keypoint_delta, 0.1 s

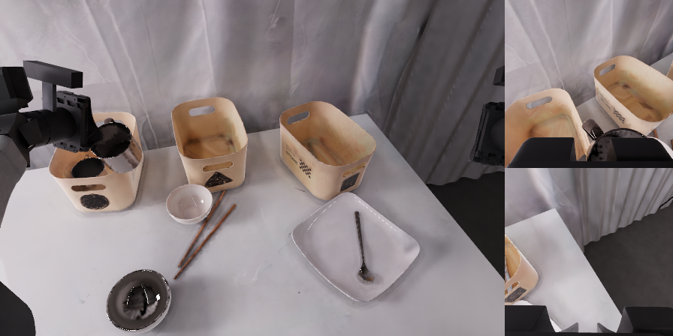R 428 445 455, 20 67 71, 96 1 -27, 21. L -316 445 522, 25 46 85, 95 6 -31, 5. Camera 703, 0 72 70, 100 0 0

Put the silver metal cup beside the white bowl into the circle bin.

R500500500496500501504500498 L475507524470491514479492505
